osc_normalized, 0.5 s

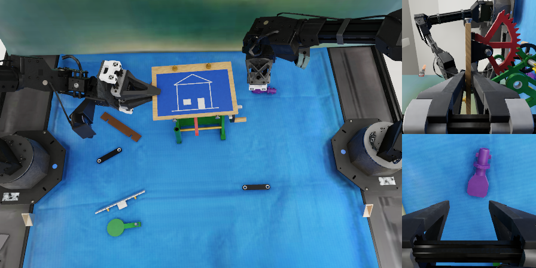R 240 -183 72, 7 -20 -98, -98 15 -10, 49. L 96 95 232, -21 -98 0, 1 0 -100, 6. Camera -207 3 771, 36 -1 -93, -3 -100 0

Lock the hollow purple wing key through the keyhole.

[-0.013, 0.035, -0.075, -0.222, 0.155, -0.190, -0.51, 0.000, 0.000, 0.000, 0.000, 0.000, 0.000, 1.00]
